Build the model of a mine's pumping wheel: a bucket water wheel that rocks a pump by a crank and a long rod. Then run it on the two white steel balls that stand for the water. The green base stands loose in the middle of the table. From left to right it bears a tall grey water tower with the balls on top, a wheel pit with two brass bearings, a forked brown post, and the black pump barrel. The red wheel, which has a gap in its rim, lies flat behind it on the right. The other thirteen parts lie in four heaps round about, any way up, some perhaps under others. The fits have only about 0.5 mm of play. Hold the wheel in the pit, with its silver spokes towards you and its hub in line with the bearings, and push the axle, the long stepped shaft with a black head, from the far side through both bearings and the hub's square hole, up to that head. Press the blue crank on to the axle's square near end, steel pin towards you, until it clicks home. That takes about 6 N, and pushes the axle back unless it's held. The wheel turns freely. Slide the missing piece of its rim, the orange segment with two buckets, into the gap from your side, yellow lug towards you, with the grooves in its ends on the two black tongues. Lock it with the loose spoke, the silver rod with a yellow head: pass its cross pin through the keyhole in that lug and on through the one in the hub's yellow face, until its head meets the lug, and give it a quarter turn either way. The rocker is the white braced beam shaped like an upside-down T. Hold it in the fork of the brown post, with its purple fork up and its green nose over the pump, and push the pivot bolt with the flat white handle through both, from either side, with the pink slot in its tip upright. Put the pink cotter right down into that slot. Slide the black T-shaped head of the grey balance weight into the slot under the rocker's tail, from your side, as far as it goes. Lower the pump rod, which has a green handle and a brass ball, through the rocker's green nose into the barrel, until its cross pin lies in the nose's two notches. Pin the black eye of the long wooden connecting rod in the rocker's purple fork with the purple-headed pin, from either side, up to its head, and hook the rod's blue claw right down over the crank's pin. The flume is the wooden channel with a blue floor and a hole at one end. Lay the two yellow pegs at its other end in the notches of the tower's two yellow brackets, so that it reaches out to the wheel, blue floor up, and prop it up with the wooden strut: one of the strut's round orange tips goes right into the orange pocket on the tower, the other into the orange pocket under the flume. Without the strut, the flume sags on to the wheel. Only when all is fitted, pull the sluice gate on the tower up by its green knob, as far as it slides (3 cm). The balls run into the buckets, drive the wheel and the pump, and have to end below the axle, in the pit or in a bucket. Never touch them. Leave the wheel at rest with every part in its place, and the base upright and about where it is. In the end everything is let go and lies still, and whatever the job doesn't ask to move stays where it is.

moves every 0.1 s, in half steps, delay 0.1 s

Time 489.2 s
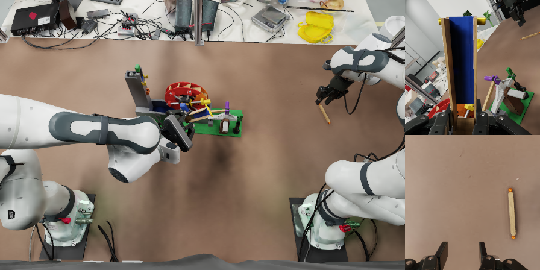C563 R643737412485598491598516512044e635607319 L494695369557534575552555435031e367603299

R572560529510482485500
R576560531511482483500
R572562529510484485500
R560560525507484486500
R549558520506484487500
